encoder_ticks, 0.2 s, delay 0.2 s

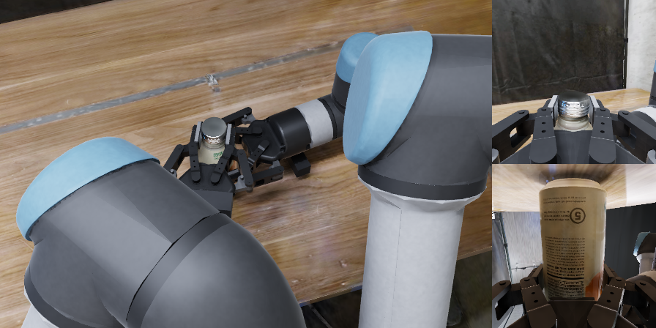R joints -199 -49 96 -47 -26 0, 528 -56 99, -12 99 1, -99 -12 1, 63. L joints -237 -45 130 -265 -56 0, 523 -55 181, 92 -39 0, -39 -92 1, 35. Camera 58 38 916, 48 -15 -87, -30 -96 0
-218,1494,3146,1512,1756,2047,63,-652,1531,3524,-962,1413,2048,35

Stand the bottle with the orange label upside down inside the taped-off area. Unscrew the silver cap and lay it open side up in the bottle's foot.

-220,1494,3146,1511,1757,2045,23,-637,1482,3556,-940,1374,2048,0
